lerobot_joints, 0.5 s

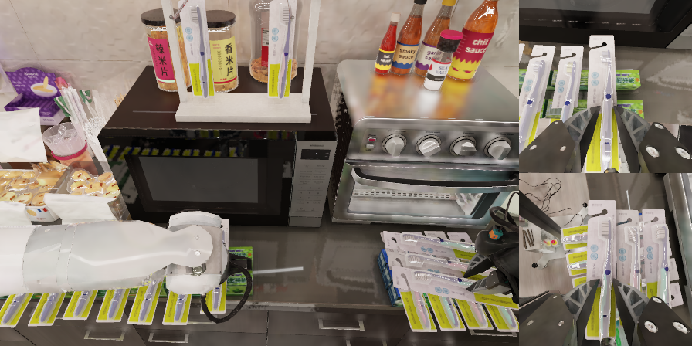R joints 26 -18 -34 -70 26 1 80, 432 -441 106, 9 26 -96, 99 -15 5, 20. L joints -8 -53 13 -114 -156 3 75, 439 69 81, 43 2 -90, 8 -100 2, 21. Camera 82 -42 696, 74 5 -68, 6 -100 0
{"right_j1.pos": 26.2, "right_j2.pos": -18.1, "right_j3.pos": -33.6, "right_j4.pos": -70.3, "right_j5.pos": 26.2, "right_j6.pos": 1.1, "right_j7.pos": 80.1, "right_grip.pos": 27, "left_j1.pos": -7.9, "left_j2.pos": -52.9, "left_j3.pos": 13.2, "left_j4.pos": -114.2, "left_j5.pos": -155.5, "left_j6.pos": 2.8, "left_j7.pos": 75.4, "left_grip.pos": 27}

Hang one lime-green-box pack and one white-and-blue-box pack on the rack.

{"right_j1.pos": 34.0, "right_j2.pos": 2.4, "right_j3.pos": -29.3, "right_j4.pos": -107.8, "right_j5.pos": 29.3, "right_j6.pos": 26.6, "right_j7.pos": 53.5, "right_grip.pos": 0, "left_j1.pos": -13.5, "left_j2.pos": -40.6, "left_j3.pos": 19.8, "left_j4.pos": -135.2, "left_j5.pos": -132.3, "left_j6.pos": -4.3, "left_j7.pos": 72.3, "left_grip.pos": 0}
